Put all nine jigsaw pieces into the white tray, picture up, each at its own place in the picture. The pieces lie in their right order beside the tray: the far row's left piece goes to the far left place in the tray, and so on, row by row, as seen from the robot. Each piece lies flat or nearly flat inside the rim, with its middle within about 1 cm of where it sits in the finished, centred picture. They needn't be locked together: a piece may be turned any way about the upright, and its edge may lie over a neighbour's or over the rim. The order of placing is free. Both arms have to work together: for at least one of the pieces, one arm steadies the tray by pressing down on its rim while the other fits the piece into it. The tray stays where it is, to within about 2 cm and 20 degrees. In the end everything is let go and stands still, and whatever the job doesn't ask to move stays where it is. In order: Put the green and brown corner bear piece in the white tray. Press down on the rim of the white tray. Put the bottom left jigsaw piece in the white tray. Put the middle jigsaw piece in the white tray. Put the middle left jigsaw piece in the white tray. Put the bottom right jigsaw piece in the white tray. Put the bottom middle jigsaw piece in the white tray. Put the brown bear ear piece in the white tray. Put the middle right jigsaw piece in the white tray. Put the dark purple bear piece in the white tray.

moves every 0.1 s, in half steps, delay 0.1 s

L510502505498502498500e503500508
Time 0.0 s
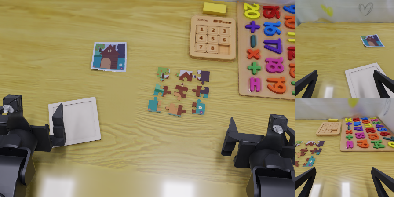C561 R555675334506536593600503492100e557672213 L440673343506535593600501493099e421672225

R494500500 L540508523495504492500e508502531
R494502500 L580518544491508483500e515504563
R496502500 L630520568486516479500e524502602
R496502500 L662520576480520479500e534494626
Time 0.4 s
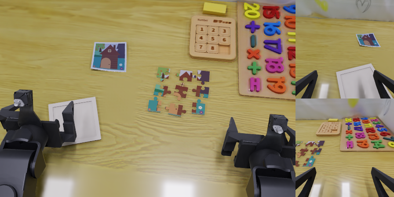C561 R555675334506536593600503492100e557672213 L451676349513540591599491490099e422671234

R496500500 L686524574475524482500e541484643
L694526565471526488500e544470651
L687524556468526498500e546454657
L666522545469524508500e550438655
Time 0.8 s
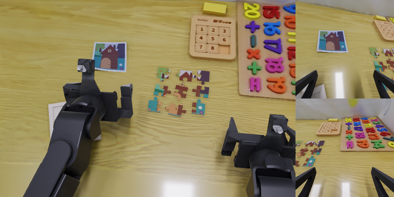C561 R555675334506536593600503492100e557672213 L486682361530557577595478480099e429666261

L639520539471520518500e552426646
L601520536474512526500e551416634
L567514537478506530500e547412617
L535506537484502531500e542414597
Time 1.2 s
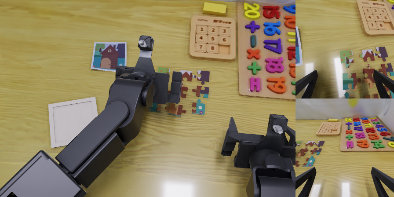C561 R555675334506536593600503492100e557672213 L506686368526574561596486476099e437653286

L513498535490498529500e536424575
L500494530494496525500e528440554
L501494518497498514500e521460533
L507494510e513480515
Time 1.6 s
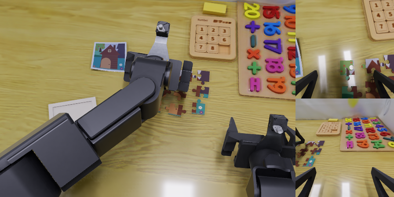C561 R555675334506536593600503492100e557672213 L506686374513581557598499479099e442642298

L508496501
L508494501
L510494501
L510494501
L508492501
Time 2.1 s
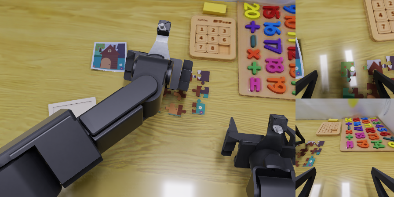C561 R555675334506536593600503492100e557672213 L506686374512581557598500479099e442640299

L506492504
L504496502
hold
hold
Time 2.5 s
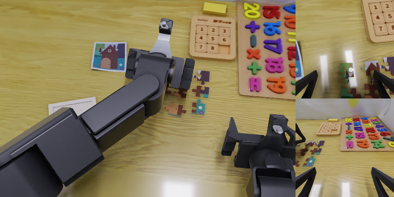C561 R555675334506536593600503492100e557672213 L507685374513581557598500478099e443640299

hold
hold
L500504498500502500460
L500508496500506500460
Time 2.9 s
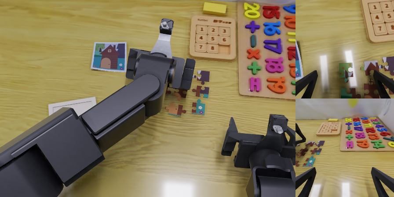C561 R555675334506536593600503492100e557672213 L507685374513581557598500478085e443640299

L498512494498508500461
L496514494498506500482
L488516499
L490516499
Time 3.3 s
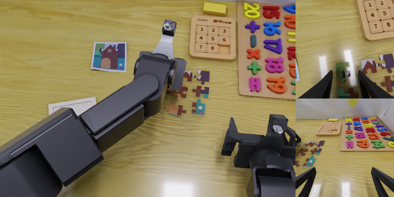C561 R555675334506536593600503492100e557672213 L509686373516581557596499474045e443640299

L490514499
L492512499
L492510497
L494508496
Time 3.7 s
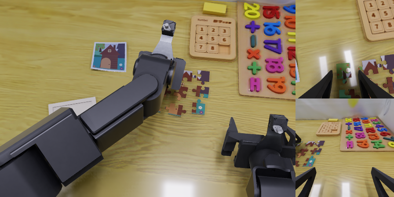C561 R555675334506536593600503492100e557672213 L508686374516581557597500474045e442640299

L494508496
L494508496
L494508496
L494508496
L498506496
L500504498
hold
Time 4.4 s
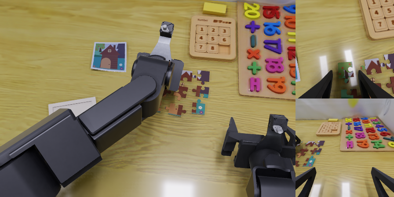C561 R555675334506536593600503492100e557672213 L508687373515581556597500474045e442640299

hold
L502504498
L500510496
L502514496
L500516498
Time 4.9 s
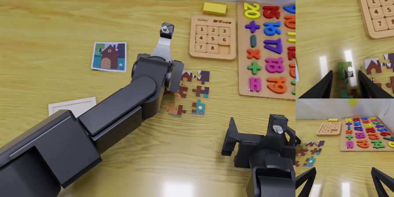C561 R555675334506536593600503492100e557672213 L508688373516581557596500474045e442641299

L498516500
L500516498
L500516496
L500516494
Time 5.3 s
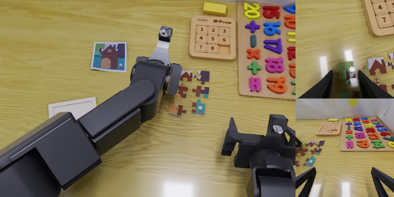C561 R555675334506536593600503492100e557672213 L507690373516581557596500474045e442641298

L495522490
L493526487
L495526486496500500478
L495526486496500502478
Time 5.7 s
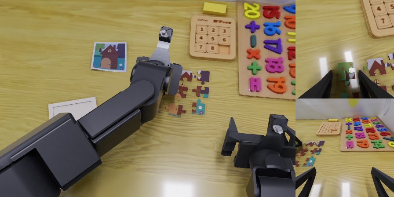C561 R555675334506536593600503492100e557672213 L507690374516579559596500474036e442641298

L497524484494500502488
L500500500500500500500
L500500500
hold
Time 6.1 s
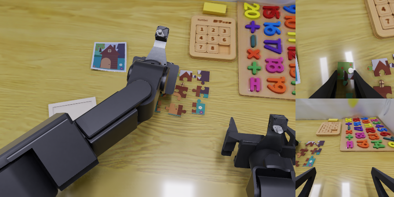C561 R555675334506536593600503492100e557672213 L505690374515580559597500475028e441641298

L502502498498500500506
R500500500500500500460 L502488504
R500500500500500500460 L503470510494500500500
R500500500500500500460 L482452503496494500500
R500500500500500500460 L461438495502490500500
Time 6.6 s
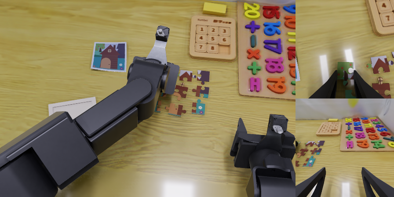C561 R555675334506536593600503492049e557672213 L504689372513583554597499477028e439641298

R500500500500500500460 L466444497508494499500
R484502501498490498468 L463458489508496499500
R468502502498482498488 L456472475504494500500
R462502505498478496500 L441478468504494500500
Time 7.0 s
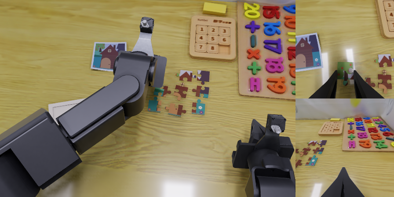C561 R551675334501537593600503498000e558672213 L495681370511582556599499483028e431641298

R476502504498484496500 L454488477
R463500509498484496500 L458488477504496500500
R441502511496480496500 L454486474504494500500
R423502512498476496500 L439490467504492500500
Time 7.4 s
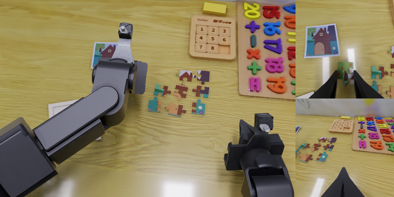C561 R543676334490539591599502510000e560672214 L485680364508582557599499487028e421643294

R451500510500484498500 L450494480502494502500
R451504510498486498500 L458492479502496500500
R439504511496482496500 L454486477504494498500
R421502512496476496500 L433490469504492500500
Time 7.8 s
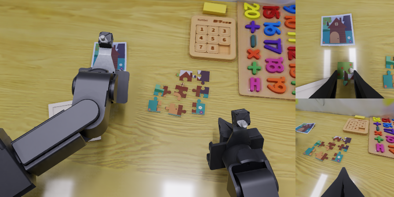C561 R532676335479541589597501522000e560672218 L475680359505582557600500491028e413644289

R449500510498484498500 L446494482504492502500
R448502508498484498500 L455488483504494500500
R434506507498480498500 L452484478504492498500
R419502510498476498500 L430488471504490500500
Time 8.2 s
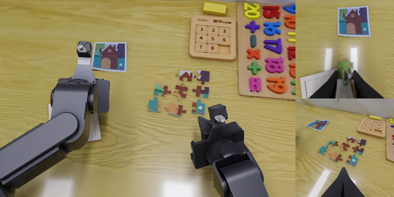C561 R522677336469543585594499535000e560672223 L465680354502582557600500496028e404645284

R445502510498484498500 L446492482502492502500
R443500510498484498500 L467496489504492500500
R431504509496480498500 L475498492506492498500
R413502511496476498500 L465508485502490498500
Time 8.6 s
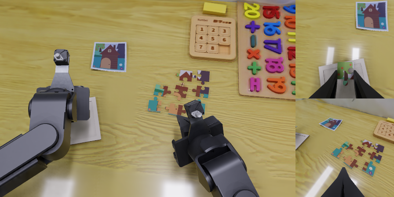C561 R510678338460546579589498546000e559671229 L456682349499582557600500502028e398646279

R413502511496476498500 L461512487502488500500
R416504509496476498500 L469506494504488500500
R416504509496474498500 L479506494502490500500
R417502511496474498500 L486506497502494500500
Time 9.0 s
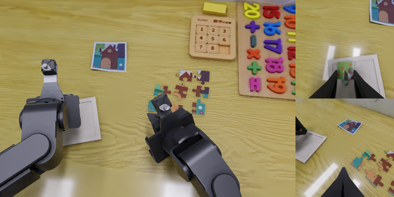C561 R495678339448549570579498561000e556671238 L450685346495582556600500509028e396647275

R419504510496476498500 L488504503
R421504510496478498500 L488504503
R446504504496486498500 L490502503
R454510504496484498500 L492502503
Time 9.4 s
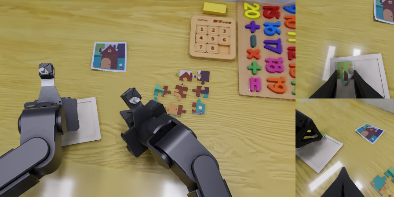C561 R482679340439551561570499571000e553669247 L449686346494582557600500510028e396648273

R456516503496478498500e508484546 L492502505
R456518507496480496500e508480554 L492504505
R475514508500486494500 L492504505
R484518503500494496500 L494502504
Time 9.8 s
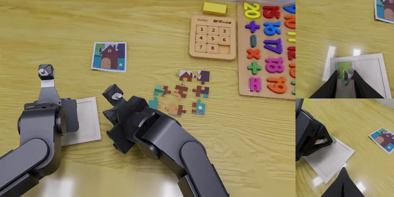C561 R474680341432552552561500579000e552667254 L449687346494581558600500510028e396649273

R488522501 L496500504
R484518499 L496498504
R486516501 L496498504
R484510501
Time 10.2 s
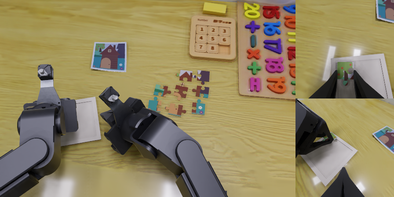C561 R473684341433553552561500579000e552666255 L448687346494581558599500510028e396649273

R484510501
R486510501e503494516
R488510501e507492515
R492506499
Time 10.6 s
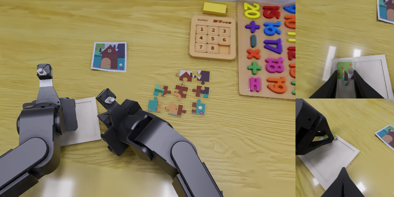C561 R469685341432552551560500580000e551666256 L448687347494581558599500511028e396649273

R504506504
R506506504
R506504504
R504502504
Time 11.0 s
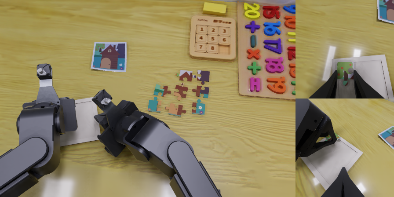C561 R470685341432553551560500580000e552666257 L448687347494581558599500511028e396649273

hold
hold
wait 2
R496506500
R494512498
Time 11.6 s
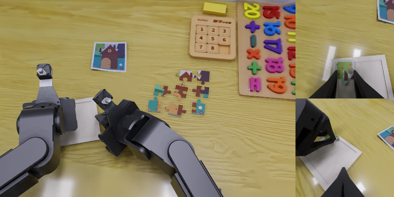C561 R470686341432553551560499580000e552665257 L448687347494581558599500511028e396649273

R494516498
R494516498
R496518496
R496516496
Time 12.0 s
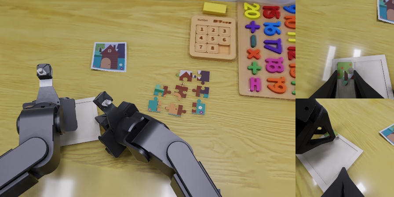C561 R469688341432553551560500580000e552665257 L448687347494581558599500511028e396649273

R497516492e508498501 L498504498
R501520490e510498501 L498506496
R503522490 L498508494
R505520492 L497514492
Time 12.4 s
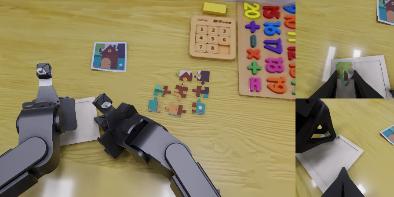C561 R469689341432551552560499580000e553665258 L448687347494581558599500511028e395649273

R505520492 L498516494
R505520492 L498518494
R506520494 L500516494
R506518494 L502512494
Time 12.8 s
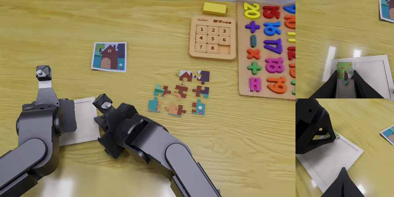C561 R469689341432551552560499580000e553665258 L447689347493581558599500511028e395649272

R506518494 L504508494
R506518494 L506506494
R506516494 L506506494
R506516494 L506506494
R506516494 L506506494
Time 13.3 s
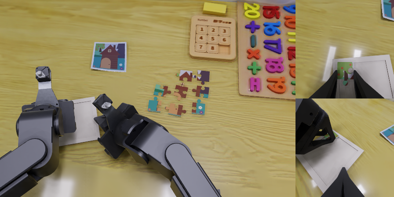C561 R469689341432551552560499580000e553665258 L447689347493581559599500511028e395649272

R506516494 L504504496
R506516494 L504504496
R506516494 L504504496
R506516494 L504504496
R506516494 L502502498
R506516494
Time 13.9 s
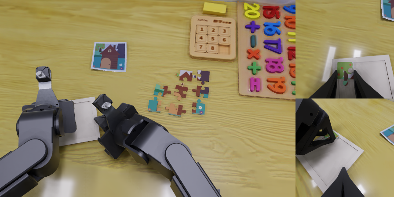C561 R469689341432551552560499580000e553665258 L447689347494581559599500511028e396650271

R506516494
R506516494
R506516494 L500502498500500500516
R506516494 L502502498500500500516
R506516494 L498502498500500502511
R506516496 L492502501
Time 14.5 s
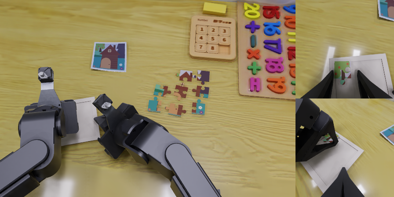C561 R469689341432551552560499580000e553665258 L448689346495581559599499510042e396650271

R506516494 L492486505
R506516494 L497472510
R496498502 L497466514
R489482509 L497460518506502502500
